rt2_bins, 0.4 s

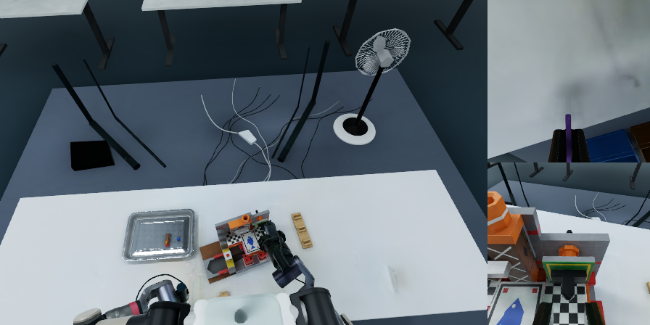R 379 -135 183, 84 23 -49, 27 -96 1, 26. L 70 298 43, -23 12 -97, -48 -88 0, 3. Camera -96 -14 1426, 57 -3 -82, -8 -100 -2

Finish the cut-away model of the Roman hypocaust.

0 128 128 128 128 128 128 117 127 128 131 128 128 128 255
